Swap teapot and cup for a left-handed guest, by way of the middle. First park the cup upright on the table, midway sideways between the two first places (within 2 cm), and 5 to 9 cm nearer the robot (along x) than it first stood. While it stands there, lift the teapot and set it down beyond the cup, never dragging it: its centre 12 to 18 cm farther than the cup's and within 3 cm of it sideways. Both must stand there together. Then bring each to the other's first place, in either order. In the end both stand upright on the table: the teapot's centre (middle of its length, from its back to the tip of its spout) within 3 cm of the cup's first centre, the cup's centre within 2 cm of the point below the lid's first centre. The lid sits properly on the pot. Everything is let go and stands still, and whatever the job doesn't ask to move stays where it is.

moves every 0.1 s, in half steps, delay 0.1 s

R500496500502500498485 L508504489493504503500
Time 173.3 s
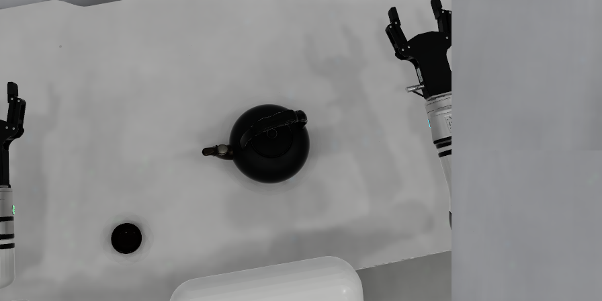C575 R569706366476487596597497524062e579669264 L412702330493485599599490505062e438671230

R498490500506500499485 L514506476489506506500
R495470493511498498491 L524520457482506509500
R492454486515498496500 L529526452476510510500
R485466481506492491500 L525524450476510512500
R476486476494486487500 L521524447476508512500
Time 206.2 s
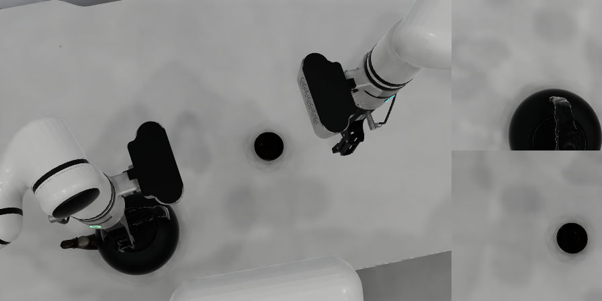C575 R537718319484599495474500596061e594621296 L460717282500600500533500406046e415644254

L482428501
L461434503
L440442504
L445458503
L457472501
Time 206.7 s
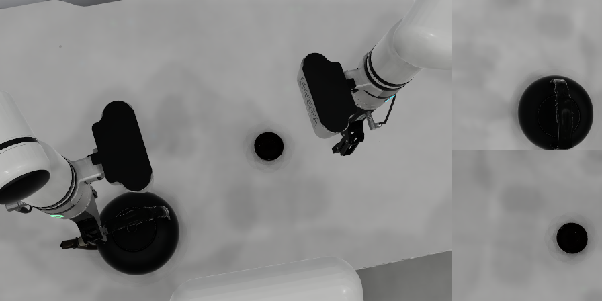C575 R537718319484599495474500596061e594621296 L452701283501600501532500405046e410635255

L478486498e483474493
L490496498e490480498
hold
hold
hold
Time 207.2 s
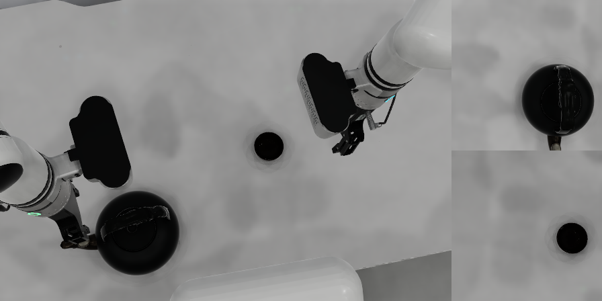C575 R537718319484599495474500596061e594621296 L448699282500600500533500405046e406631254

hold
hold
hold
hold
hold
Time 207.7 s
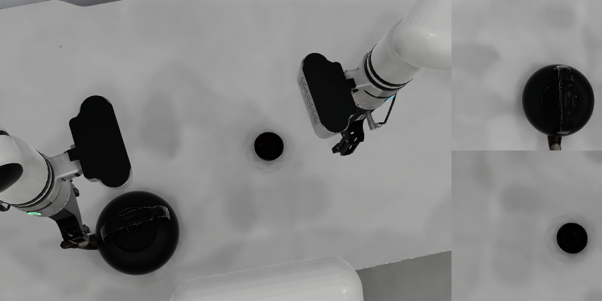C575 R537718319484599495474500596061e594621296 L448699283500600500533500406046e406631254

hold
hold
hold
hold
hold
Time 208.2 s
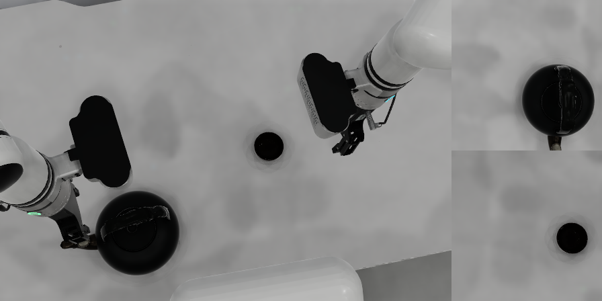C575 R537718319484599495474500596061e594621296 L448699283500600500533500406046e406631254

done
